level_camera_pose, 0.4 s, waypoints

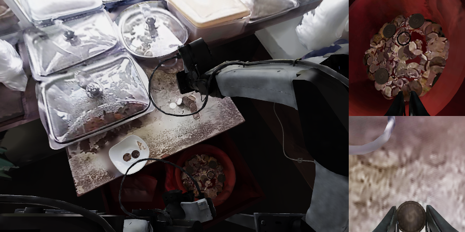R 39 543 394, -21 78 59, 94 0 33, 28. L 45 636 30, 49 71 51, 35 38 -86, 8. Camera 566, -1 91 42, 100 1 0
R510636348479578559594500533028 L511659257549571551535538414008

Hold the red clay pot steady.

R510638349479577560594500533023 L508665255544577546529536411007
